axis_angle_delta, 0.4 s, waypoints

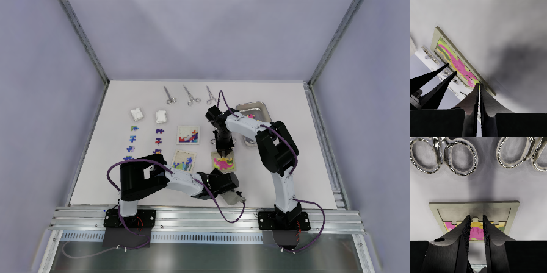R 290 -73 15, 6 0 -100, 10 -99 0, 14. L 205 -49 14, 59 -33 -74, -50 57 -65, 0. Camera -176 0 942, 52 1 -86, 2 -100 0

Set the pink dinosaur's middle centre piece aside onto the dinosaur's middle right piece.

right position: 0.3 0.2 1.4; rotation: 0.55 -0.83 -0.06 2.2; gripper: 0.0
left position: -0.3 0.3 -0.5; rotation: 0.63 0.71 -0.32 1.6
